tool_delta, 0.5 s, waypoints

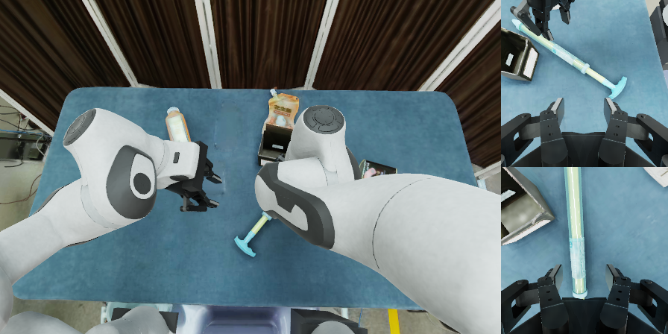R 112 750 246, -2 100 -3, 74 0 -67, 52. L -92 652 197, 49 87 -4, -8 0 -100, 48. Camera 871, -1 93 37, 100 1 0

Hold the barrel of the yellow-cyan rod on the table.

R501487511500500496501 L500502498500500501501
